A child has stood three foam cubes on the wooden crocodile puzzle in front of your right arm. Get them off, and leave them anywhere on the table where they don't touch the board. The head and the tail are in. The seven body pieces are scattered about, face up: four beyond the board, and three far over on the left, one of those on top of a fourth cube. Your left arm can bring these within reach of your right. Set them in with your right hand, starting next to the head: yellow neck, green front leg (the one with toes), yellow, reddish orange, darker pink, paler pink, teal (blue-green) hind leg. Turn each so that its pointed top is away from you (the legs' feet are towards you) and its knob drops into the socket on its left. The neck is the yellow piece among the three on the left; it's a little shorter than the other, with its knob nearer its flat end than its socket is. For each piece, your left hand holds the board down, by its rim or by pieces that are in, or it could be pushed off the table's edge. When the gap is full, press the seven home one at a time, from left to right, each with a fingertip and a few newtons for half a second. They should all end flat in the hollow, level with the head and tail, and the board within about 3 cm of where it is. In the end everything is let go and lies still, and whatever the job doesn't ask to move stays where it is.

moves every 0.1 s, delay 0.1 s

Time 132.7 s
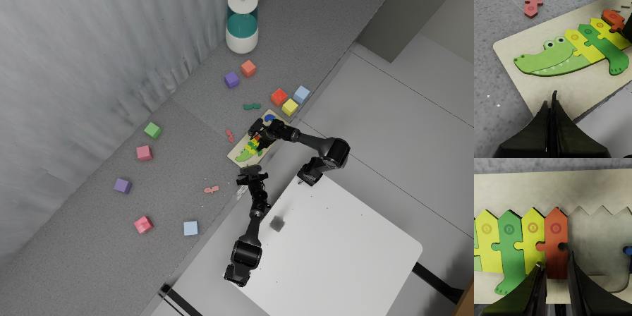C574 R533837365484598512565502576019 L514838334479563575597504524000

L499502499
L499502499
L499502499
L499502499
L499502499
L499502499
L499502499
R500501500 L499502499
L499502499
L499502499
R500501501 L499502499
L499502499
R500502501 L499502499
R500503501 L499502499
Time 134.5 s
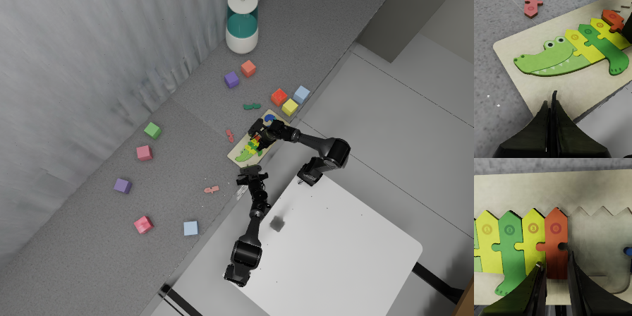C574 R533837365483598512565502576019 L514838334479563575597504524000

R500502501 L499502499
L499502499
L499502499
L499502499
L499502499
L499502499
L499502499
L499502499
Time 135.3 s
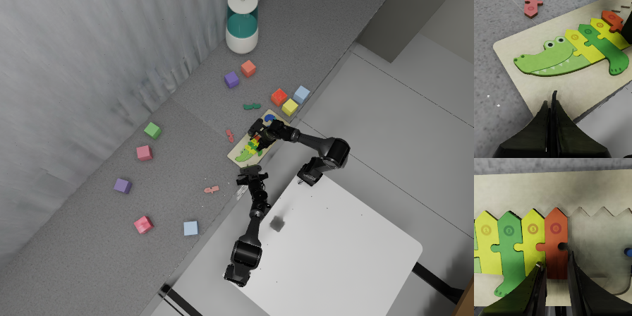C574 R533838365483598512565502576019 L514838334479563575597504524000

L499502499
L499502499
R501500500499501500500 L499502499
L499502499
L499502499
L499502499
L499502499
L499502499
L499502499
L499502499
L499502499
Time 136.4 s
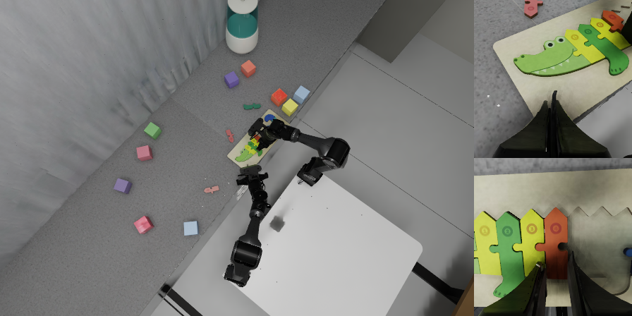C574 R533838365483598512565502576019 L514838334479563575597504524000

R500499500500500499514 L499502499
R500499500500500499509 L499502499
L499502499
L499502499
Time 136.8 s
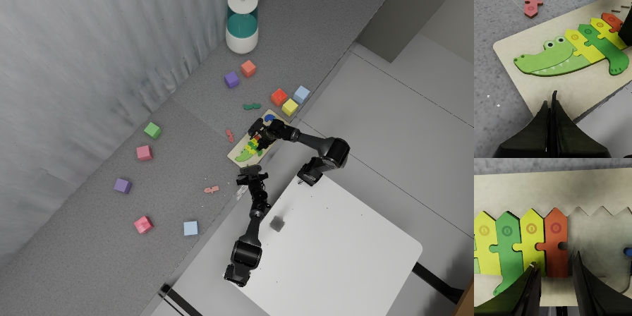C574 R533838365484598511565502576029 L514838334479563575597504524000

L499502499
L499502499
L499502499
L499502499
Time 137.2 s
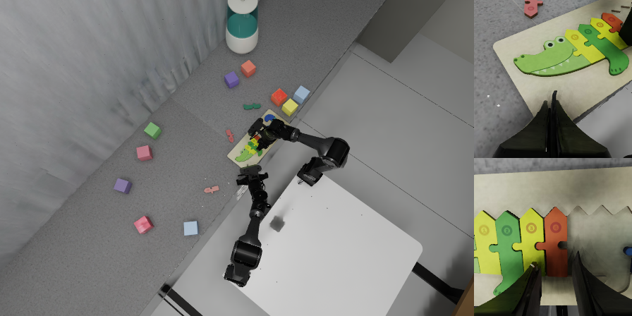C574 R533838365484598511566502575029 L514838334479563575597504524000

L499502499
L499502499
L499502499
L499502499
L499502499
L499502499
R499493501 L499502499
R497486501500501501500 L499502499
R483482501499507501500 L499502499
R471482501499511502500 L499502499
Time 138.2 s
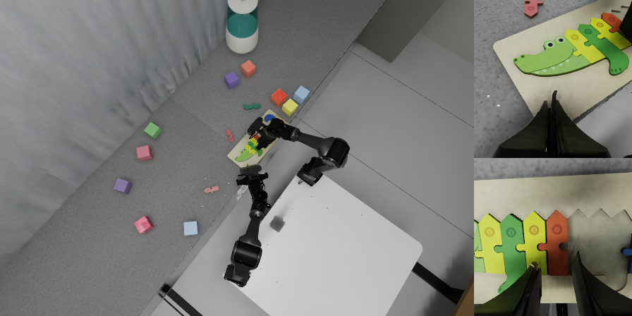C574 R532835365484598511566502575029 L514838334479563575597504524000

R474488500499511502500 L499502499
R472491500498512502510 L499502499
R468492501498513501510
R466492502498514502505 L499502499
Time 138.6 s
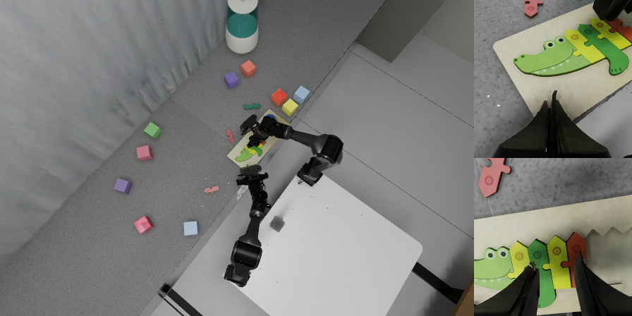C574 R521831366484598512576505565037 L514838334479563575597504524000

R463494502498515502500 L499502499
R464495501498515503500 L499502499
R466496502499514503500 L499502499
R478495502500510502500 L499502499
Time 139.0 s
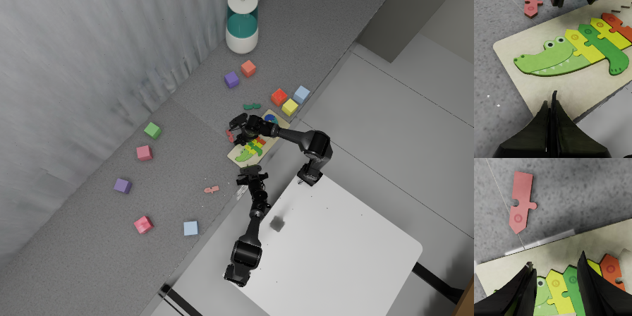C574 R508831367485598512586507551038 L514838334479563575597504524000

R483495502500508502500 L499502499
R485495502500507502500 L499502499
R484495501500506503500 L499502499
R486495501500506503500 L499502499
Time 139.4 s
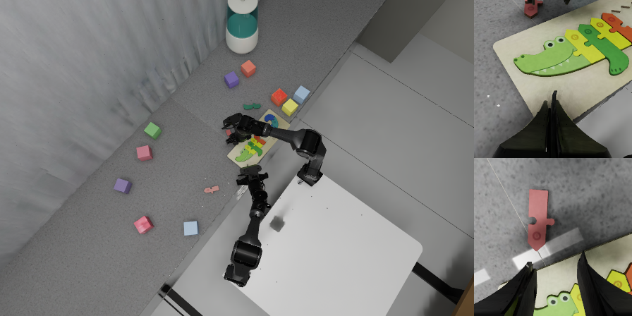C574 R503832367486598512589508544038 L514838334479563575597504524000

R489493501501505503500 L499502499
R491492501501504503500 L499502499
R492492501501503502500 L499502499
R493491502501503502500 L499502499
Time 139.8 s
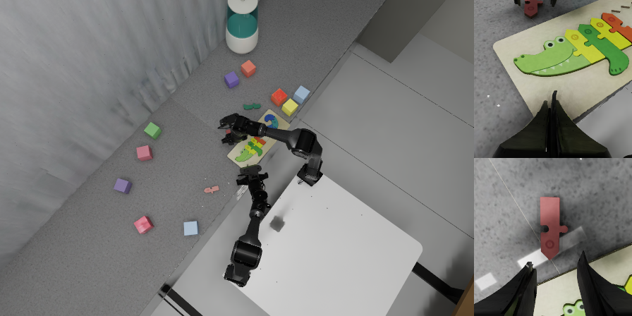C574 R498834367486598512592509539038 L514838334479563575597504524000

R493491502501503502500 L499502499
R495490501501503503500 L499502499
R498490501502502503500 L499502499
R500489501502501503500 L499502499
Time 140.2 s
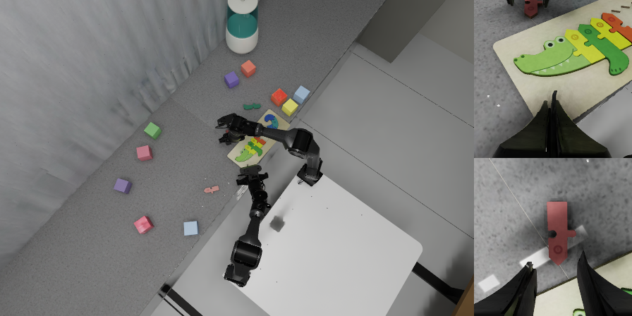C574 R496834367486598512593509536038 L514838334479563575597504524000

R500489501502500503500 L499502499
R500489502502499503500 L499502499
R500489502502499503500 L499502499
R500489501502499502500 L499502499
R500490501 L499502499
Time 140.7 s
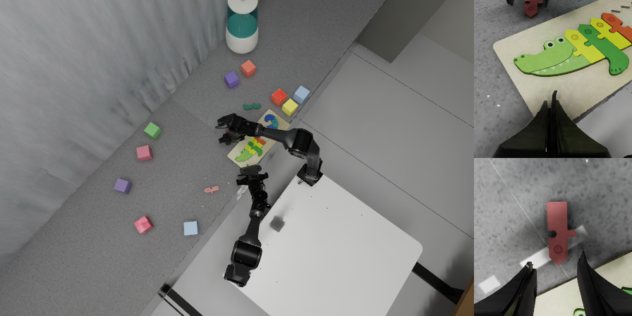C574 R496834368486598513593509535038 L514838334479563575597504524000

R500493501 L499502499
R500496500 L499502499
R500498500 L499502499
L499502499
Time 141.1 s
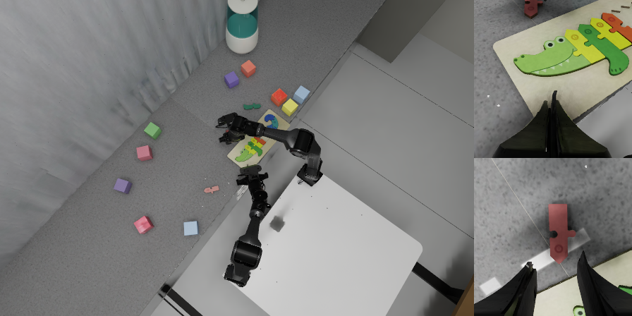C574 R496832368485598514593510536038 L514838334479563575597504524000

L499502499
L499502499
L499502499
R500507502499500499500 L499502499
R499512504499500498500 L499502499
R498515505498500497500 L499502499
R498517506498501496500 L499502499
R498515506498501497500 L499502499
